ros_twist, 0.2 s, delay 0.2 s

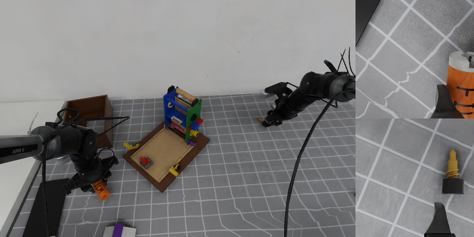R 468 -288 52, 27 11 -96, 43 -90 2, 42. L 247 287 42, -4 9 -99, 64 -76 -10, 28. Camera 11 38 597, 66 2 -75, 0 -100 -3

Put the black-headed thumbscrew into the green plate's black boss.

right_twist: {linear: {x: 0.007, y: 0.003, z: -0.005}, angular: {x: -0.05, y: -0.02, z: -0.03}}
right_gripper: {position: 0.042}
left_twist: {linear: {x: 0.023, y: -0.007, z: 0.016}, angular: {x: -0.02, y: -0.08, z: 0.01}}
left_gripper: {position: 0.000}
